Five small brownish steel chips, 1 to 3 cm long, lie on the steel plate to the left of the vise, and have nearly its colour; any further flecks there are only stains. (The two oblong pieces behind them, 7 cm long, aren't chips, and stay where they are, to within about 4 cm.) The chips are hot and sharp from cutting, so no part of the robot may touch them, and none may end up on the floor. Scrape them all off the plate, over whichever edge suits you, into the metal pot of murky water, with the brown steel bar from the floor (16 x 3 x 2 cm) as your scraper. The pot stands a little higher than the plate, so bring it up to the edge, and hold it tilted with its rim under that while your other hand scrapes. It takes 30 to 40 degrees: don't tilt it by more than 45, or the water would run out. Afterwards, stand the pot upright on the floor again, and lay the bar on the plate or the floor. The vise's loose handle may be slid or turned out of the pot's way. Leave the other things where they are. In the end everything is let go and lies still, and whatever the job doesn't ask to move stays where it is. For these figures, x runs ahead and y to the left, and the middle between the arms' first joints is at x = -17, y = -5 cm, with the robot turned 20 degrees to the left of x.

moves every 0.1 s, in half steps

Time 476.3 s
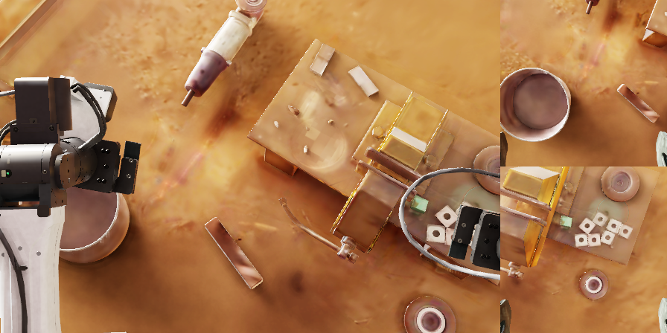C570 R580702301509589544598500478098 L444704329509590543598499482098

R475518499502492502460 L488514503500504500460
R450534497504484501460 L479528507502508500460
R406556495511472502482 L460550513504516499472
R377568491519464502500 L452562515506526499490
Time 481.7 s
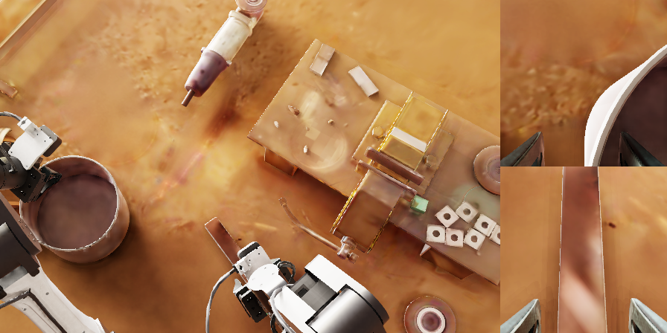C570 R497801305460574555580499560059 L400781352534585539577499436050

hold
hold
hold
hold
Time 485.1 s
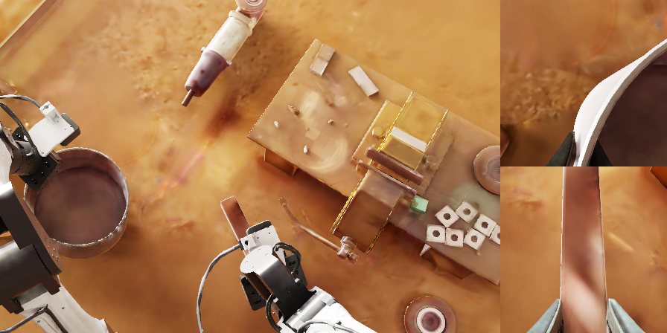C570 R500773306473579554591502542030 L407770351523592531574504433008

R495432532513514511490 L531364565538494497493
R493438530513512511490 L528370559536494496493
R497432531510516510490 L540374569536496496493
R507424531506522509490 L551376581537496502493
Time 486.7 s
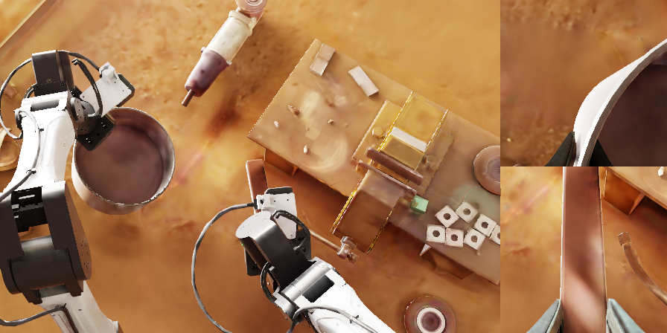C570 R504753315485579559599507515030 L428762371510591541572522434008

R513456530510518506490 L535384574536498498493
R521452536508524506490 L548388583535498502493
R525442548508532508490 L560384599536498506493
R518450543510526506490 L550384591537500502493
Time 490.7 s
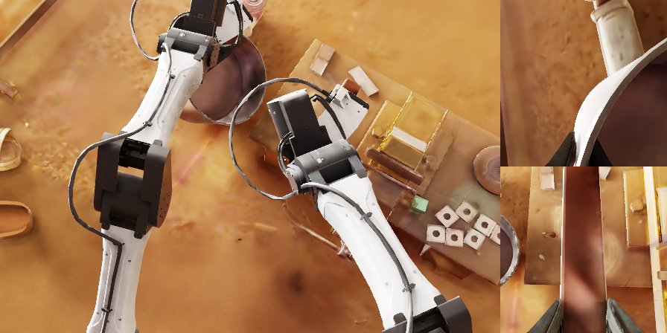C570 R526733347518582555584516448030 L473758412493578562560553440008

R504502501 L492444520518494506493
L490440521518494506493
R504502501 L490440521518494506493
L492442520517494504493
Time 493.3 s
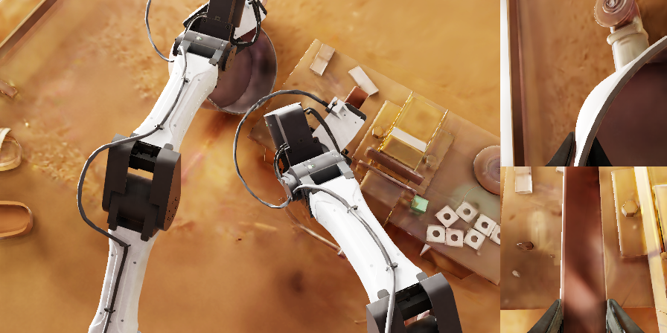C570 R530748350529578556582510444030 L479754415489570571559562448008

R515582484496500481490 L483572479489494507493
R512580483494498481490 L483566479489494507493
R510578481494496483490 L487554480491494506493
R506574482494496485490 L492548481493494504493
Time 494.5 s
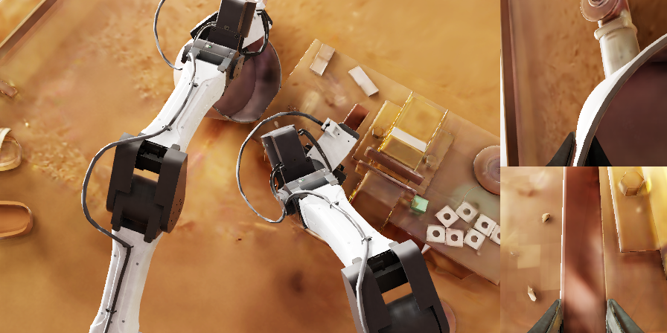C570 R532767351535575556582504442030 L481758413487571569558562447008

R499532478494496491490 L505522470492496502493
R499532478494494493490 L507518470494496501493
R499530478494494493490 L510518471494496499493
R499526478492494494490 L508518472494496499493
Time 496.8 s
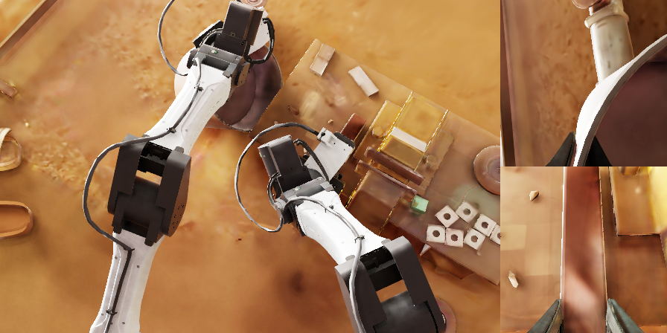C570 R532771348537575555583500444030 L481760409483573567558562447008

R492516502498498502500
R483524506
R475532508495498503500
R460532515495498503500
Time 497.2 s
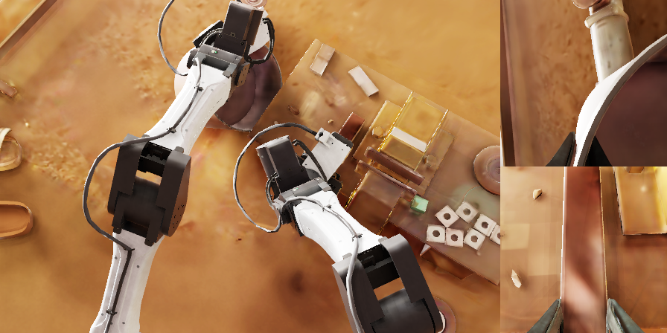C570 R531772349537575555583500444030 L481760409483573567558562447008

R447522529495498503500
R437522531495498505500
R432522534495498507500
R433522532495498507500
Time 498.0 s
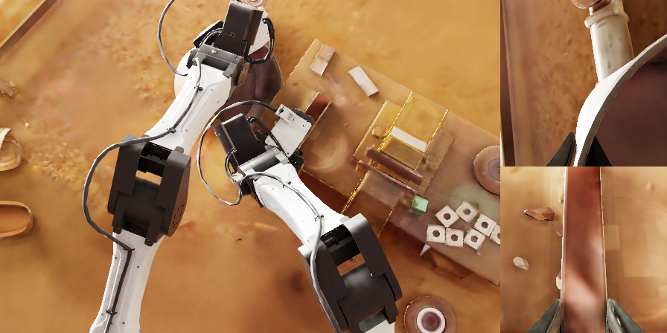C570 R515772360537574556584499445030 L481760409483573567558562447008

R435522531495500507500
R439522530495500507500
R443522527495498507500
R444522525495498507500
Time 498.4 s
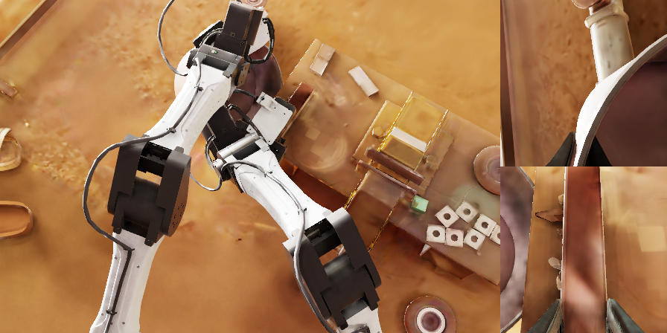C570 R507772366537574556584499446030 L481760409483573567558562447008

R446522523495498507500
R455516518495498507500
R467510516495500507500
R476508510495500505500
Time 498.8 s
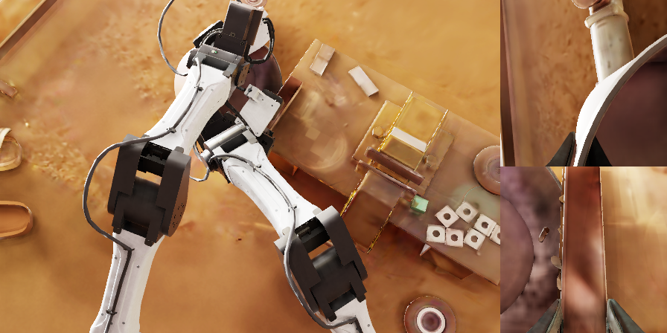C570 R502772369536575555584499446030 L481760409483573567558562447008

R481506508497500507500
R485508506499500506500
R486508503
R486508503
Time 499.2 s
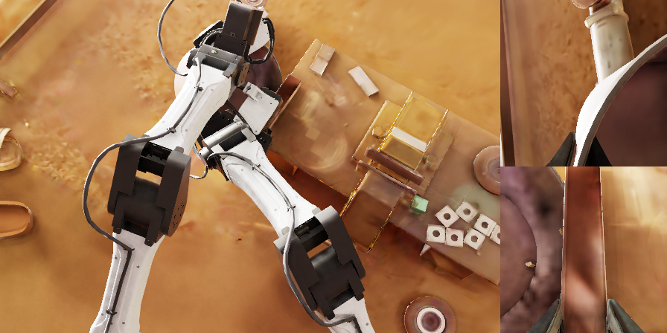C570 R502772369536575555584499446030 L481760409483573567558562447008

R486508503
R486508503
R486508503
R488508503
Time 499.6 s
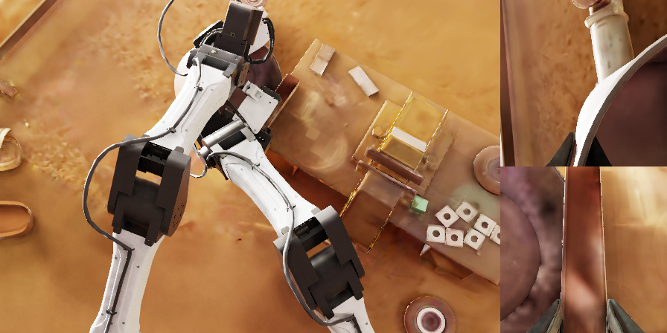C570 R501772370535575555584500446030 L481760409483573567558562447008

R492510500
R495510497
R497508497
R497510497
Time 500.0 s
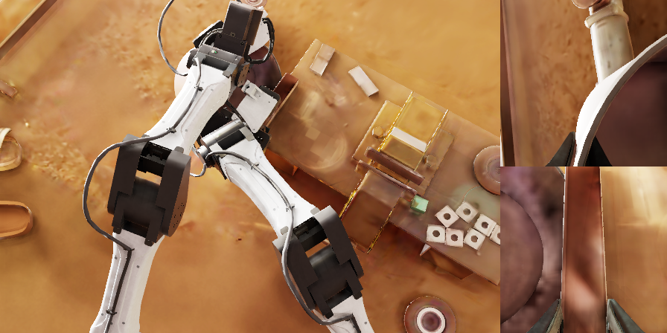C570 R500772370535575556584501446030 L481760409484573567558562447008

R497508497
R499508496
R499508496
R499508496
R499508496
R499508496
R499508496
R499508496 L497496503
R499508496 L489490507
R503500493 L479480515
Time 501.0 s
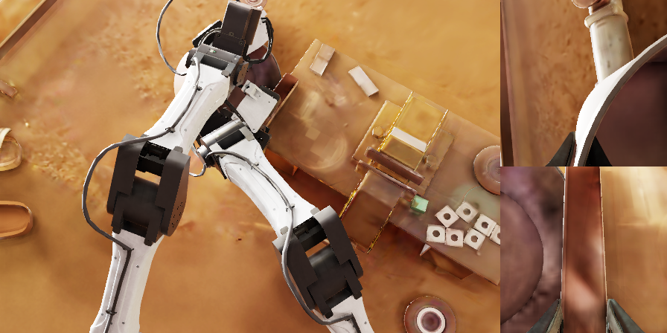C570 R500772370535575556584501446030 L481760409484573566559561447008

R506492492 L470470521
R512486491 L461456527502500500493
R516476490 L452440533
R522472489 L437424521505496497493
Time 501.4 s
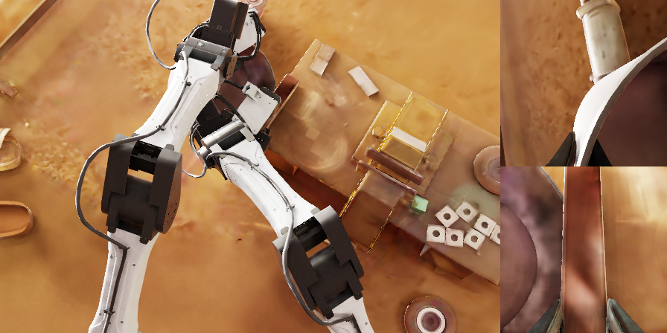C570 R501772369535576555584501446030 L477760408489578561560554441008

R524466490 L425412505506494492493
R523464495 L432410499508494492493
R527462494 L426410482507494486493
R534458494 L418418463502492483493
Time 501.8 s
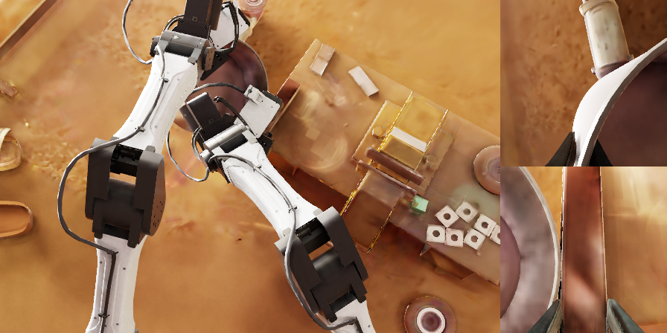C570 R502772367534577553584499446030 L473752405498580559564546439008

R530458497 L422448475500490492493
R530458504507502503500 L418506474491490488493
R533458503507502503500 L414566466478490486493
R543458500508502500500 L413608452467492481493
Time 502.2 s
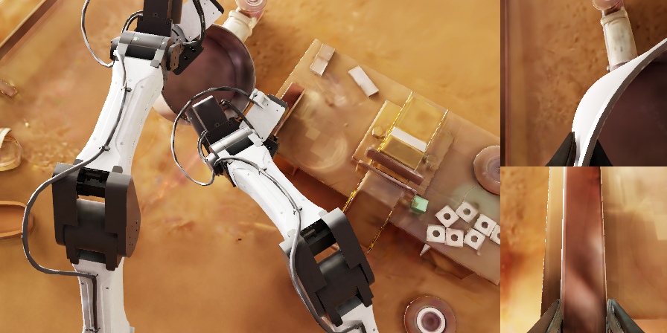C570 R503772364533578553585499448030 L464739400506578562571540443008

R549456501508504500500 L418620445462494476493
R559460509510508500500 L417614441462500476493
R561462509510508498500 L419600443465500473493
R552466504509506496500 L429594457473500473493
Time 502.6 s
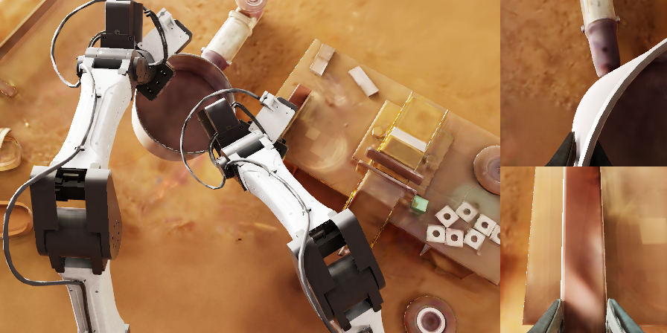C570 R507772364532578553585501447030 L453751390516586549576521438008

R544470502507504496500 L436598463477498472493
R538472504507504496500 L452594470478498476493
R536476504505504495500 L464614469476498477493
R536480504505504495500 L472628469474500477493
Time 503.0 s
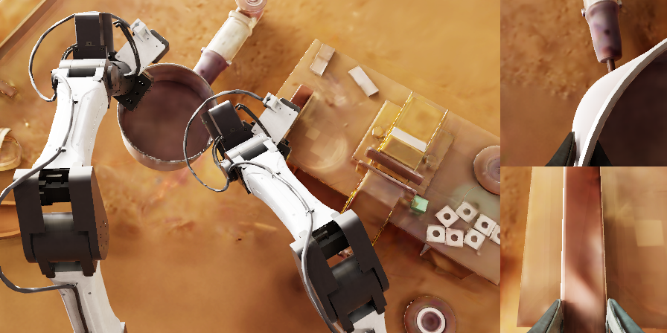C570 R508772364531578554585502447030 L447755387522585548577515438008

R536482504505506495500 L479628470474500477493
R534484505505506495500 L481632470472498478493
R536486504503506495500 L481636470473498480493
R536488504503506495500 L483640469471496480493
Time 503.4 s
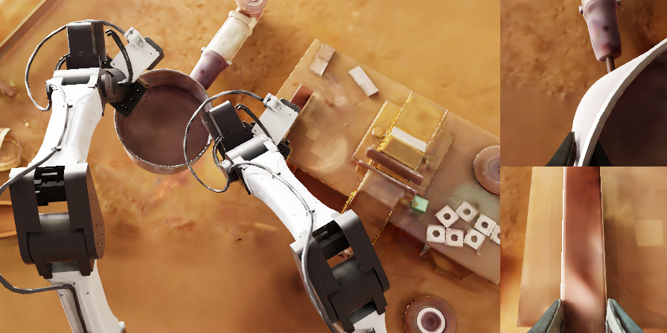C570 R508772364531578554585503447030 L445759386526583549577513437008

R536490504503506495500 L482644465466496479493
R536490504503506495500 L486638466467496481493
R536490504503506495500 L488642466466496479493
R536490504503506495500 L490640467465496481493
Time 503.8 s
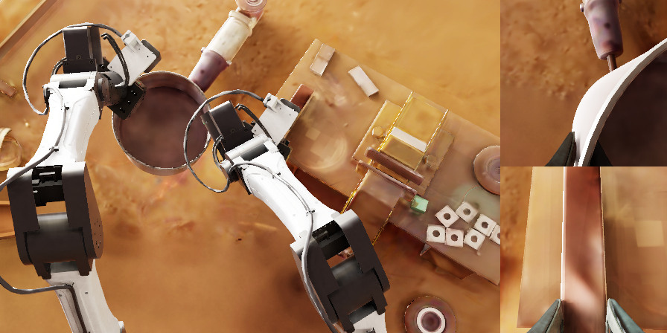C570 R508772364531578555585503447030 L444760386527583549577513437008

R534490505503506495500 L490638467465496481493
R531490503503504495500 L490638467465496481493
R523490503503504495500 L490638467465496481493
R513490501 L490638465463496482493
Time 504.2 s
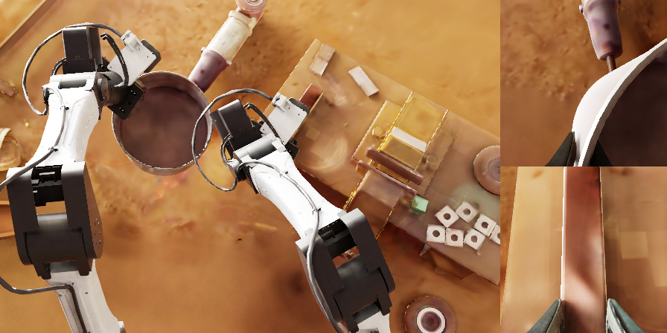C570 R512772364533577555584502445030 L444760386528582549576512437008

R502490502 L490638465463494482493
R498492500 L492636467465496483493
R498492500 L497624468468496487493
R498494500 L504606472475498487493
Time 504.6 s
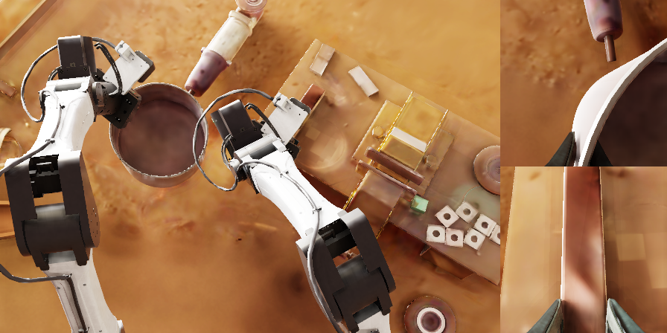C570 R513772364534577554584502445030 L441769383530585543578504438008

R498494500 L507590478479500488493
R496496501 L508584482481500488493
R496496501 L508582480481500488493
R494496501 L509582477479500488493
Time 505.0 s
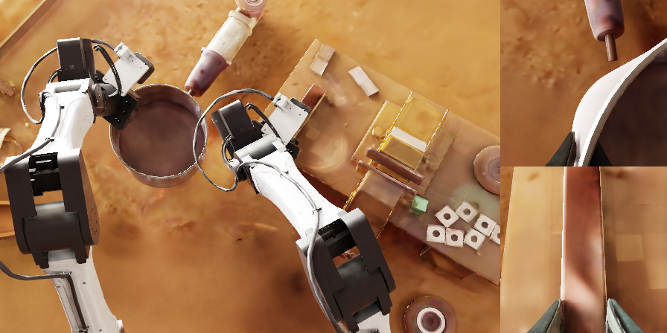C570 R513772364535576555583501445030 L441771384531584544578504438008

R494496501 L509580475479500490493
R494496501 L511578475479500490493
R494496501 L511578475479500490493
R494496501 L511578475479500490493
R494496501 L509572477479500490493
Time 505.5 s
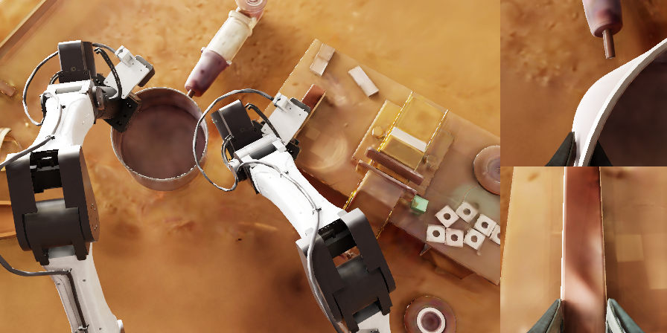C570 R513772364535576555583501445030 L442775383532585541578501437008

R496496501 L508558480484498493493
R496496501 L505536485489498496493
R498496500 L502514491495498497493
R498496502 L502508498
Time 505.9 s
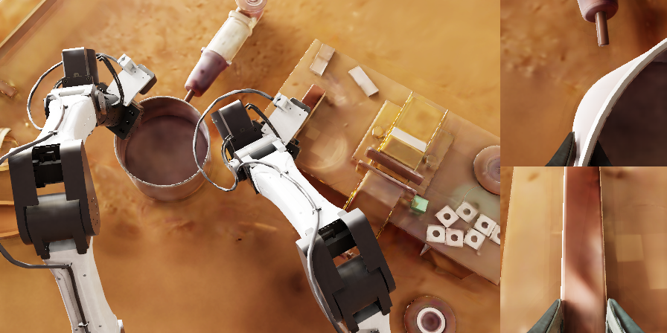C570 R513772364535576555583501445030 L442779381534586537578496438008

R500496502 L502508498
R498496502 L502508498
L502506498
L500506498
L500506498
L500506498
L500504498
L500504498
L500506498
L500504498
L500504498
L500504498
L500504498
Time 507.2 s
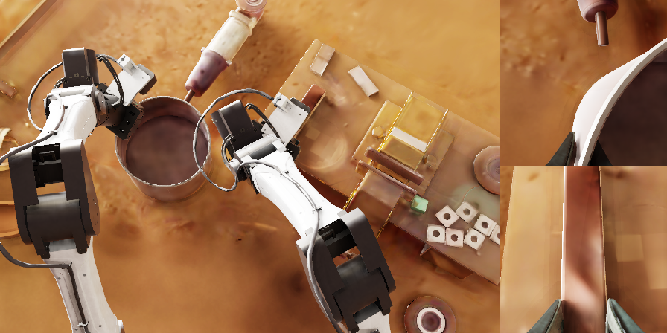C570 R513772364535576555583501445030 L442780381534586537579495438008

R500498502500500500529 L500504498498502500540
R500498502500500500529 L500504498498502500540
R498498500498498502515 L493508497497500507527
R496498501 L477516499498498517500
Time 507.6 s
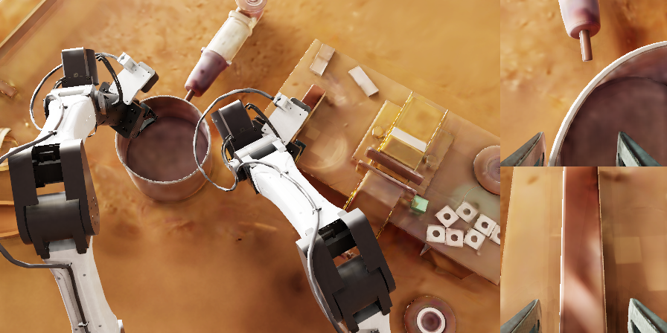C570 R514771364536576555583501445058 L446778381543582538577488437048

R496500499 L471518498497498521500
R494502499 L471518498497498521500
R496504499 L473516498496498519500
R496504499 L475514499498498517500
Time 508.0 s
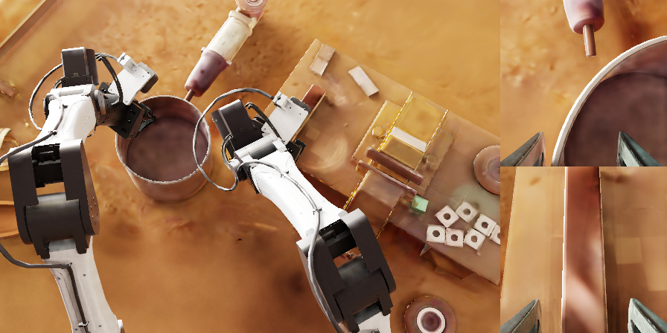C570 R513771364535576555584501445058 L445778381540584537578491438048

R496504499 L480512501499498515500
R496484499 L485494499498498511500
R498466500 L492474500499498506500
R498432502 L496438501
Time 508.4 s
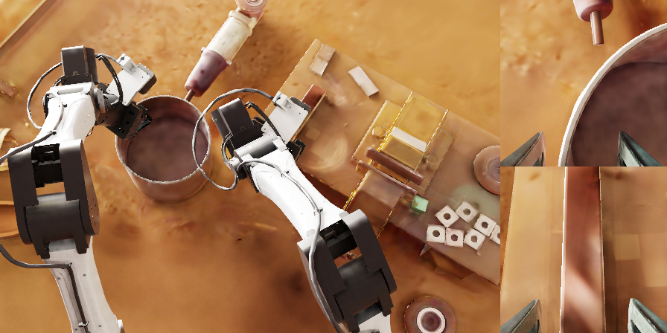C570 R513769363534577553584500446058 L443779380536587534578492438048

R497402505 L497404507
R497386507506502501500 L499376513509500502500
R498384509507502503500 L498362519513500501500
R499412506 L499388515513500501500
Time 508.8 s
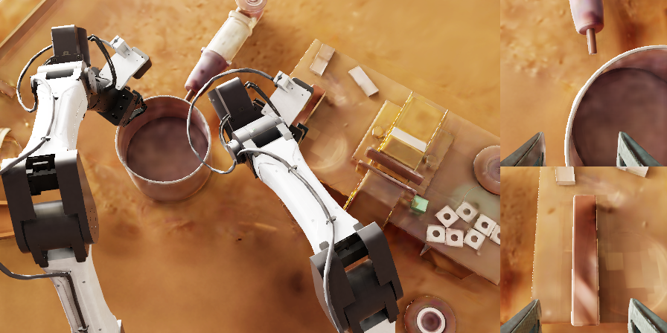C570 R513752364534577554584501446058 L442763381535587534579493439048

R501440506 L500418510510500500500
R500474502 L500456502
R502492502 L500474500
L502480500
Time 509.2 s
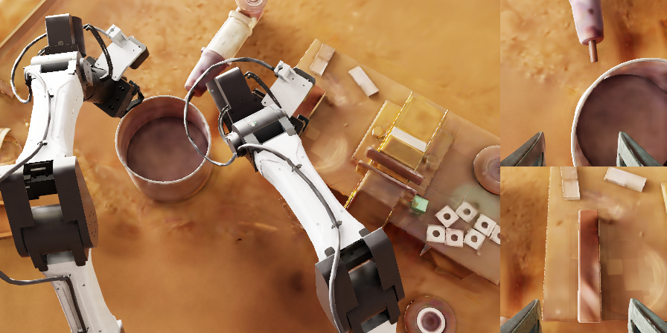C570 R512746365533576555584503446058 L442758381535587535579494438048

R504502499 L502480500
L502480502
R502504500 L502480502
L502480502
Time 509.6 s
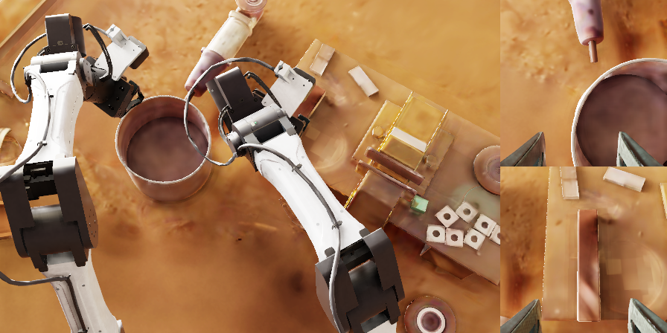C570 R512746365533576555584503446058 L442757381535587536578494438048

L502482502
R502506500 L502490502
R502508500 L502496500
R502506500
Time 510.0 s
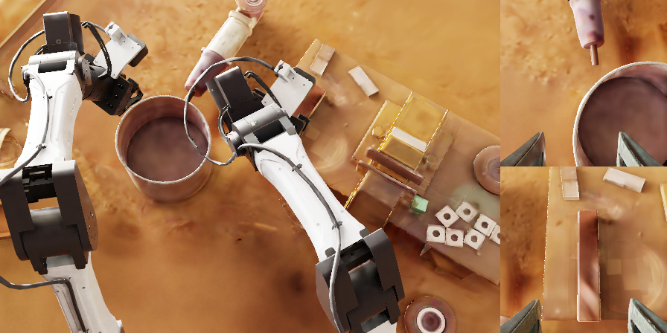C570 R512745365533576555584503446058 L442755382535586537578495438048

R502506502
R502506502
R502506500
R502508500
R502508500
R502508500
R500508500
R500508500
R500508500
R500508500
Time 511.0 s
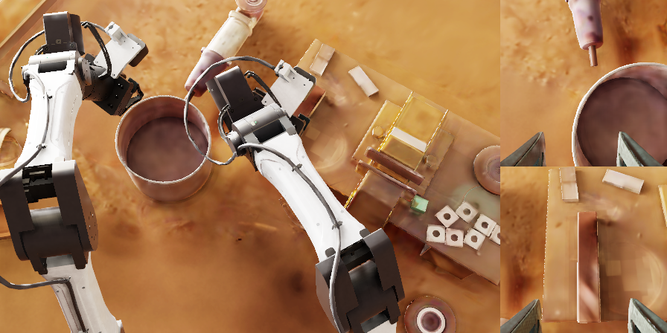C570 R513745365534576555584503445058 L442755382535586537578495438048

R500506500
R500506500
hold
hold
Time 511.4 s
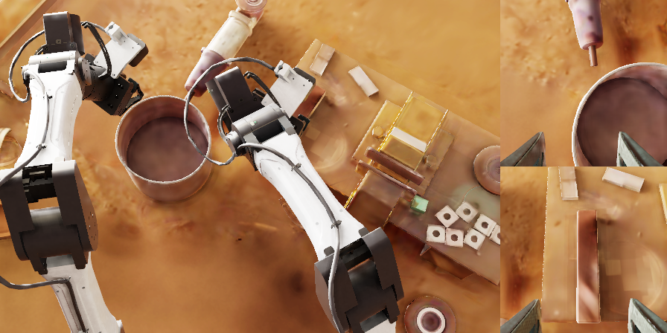C570 R513746365534576555584502445058 L442755382535586537578495438048

hold
hold
hold
hold
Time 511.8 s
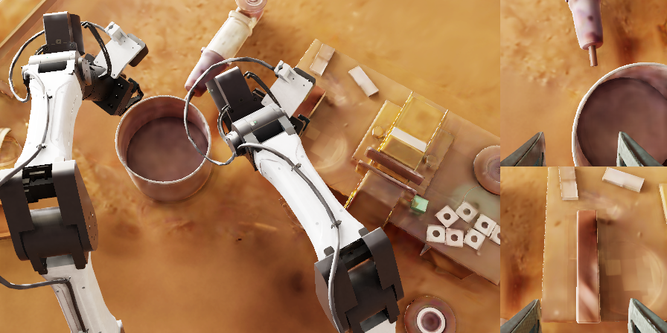C570 R513746365534576555584502445058 L442755382535586537578495438048

done
